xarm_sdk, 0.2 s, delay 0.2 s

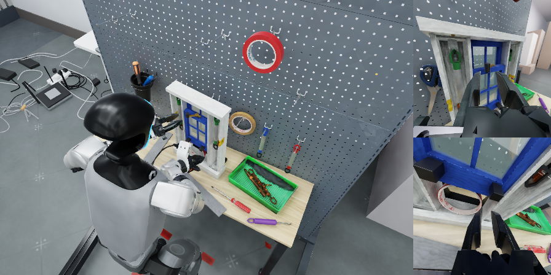R 321 -10 102, 89 -21 -41, -6 -93 35, 17. L 309 75 295, 80 -57 19, -58 -82 0, 27. Camera -223 -360 1014, 55 32 -77, 51 -86 0
right.set_servo_cartesian([320.6, -9.6, 101.6, 138.9, -57.4, 32.6])
right.set_gripper_position(175)
left.set_servo_cartesian([309.0, 75.3, 294.8, -0.3, -79.0, 144.9])
left.set_gripper_position(278)

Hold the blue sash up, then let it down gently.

right.set_servo_cartesian([321.0, 3.5, 107.1, 138.2, -58.2, 35.1])
right.set_gripper_position(167)
left.set_servo_cartesian([309.2, 75.3, 295.0, -0.5, -78.9, 145.1])
left.set_gripper_position(292)
